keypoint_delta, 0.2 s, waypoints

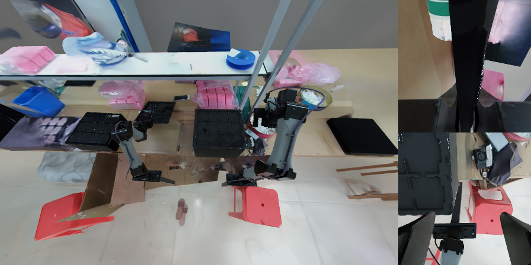R 343 571 339, 4 89 46, 100 -1 -6, 86. L -491 889 619, 2 28 96, 1 -96 28, 9. Camera 1740, -3 88 46, 100 4 0

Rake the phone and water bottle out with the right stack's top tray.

R499501499497499501506499499 L496478422509552485509531483
